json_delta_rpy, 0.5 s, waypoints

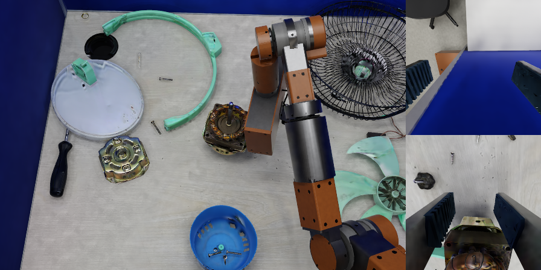R 482 -97 87, 0 -15 -99, -98 22 -3, 42. L 260 461 443, 0 1 -100, 100 -2 0, 88. Camera 62 20 955, 43 1 -90, 3 -100 0

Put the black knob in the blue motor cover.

{"right": {"position": {"x": 84.5, "y": -39.6, "z": -6.9}, "rotation": {"roll": 0.8, "pitch": 1.5, "yaw": 5.7}}, "left": {"position": {"x": 0.1, "y": -0.3, "z": -0.2}, "rotation": {"roll": 0.0, "pitch": 0.0, "yaw": -0.1}}}
